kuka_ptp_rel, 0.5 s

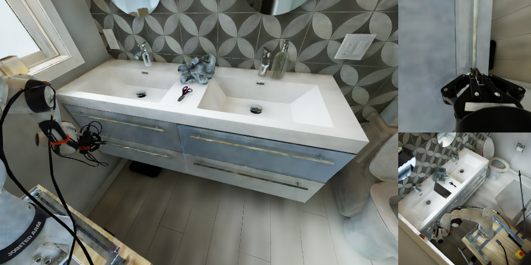R joints 40 78 17 -83 -105 130 43, 455 462 -353, 69 -12 -72, -73 -13 -67, 11. Camera 122 -491 451, 61 35 -71, 45 -89 -5

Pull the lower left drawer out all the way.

PTP_REL {A1 1.58, A2 -3.57, A3 1.08, A4 -8.32, A5 0.31, A6 -1.77, A7 4.61}
GRIP(0.0)
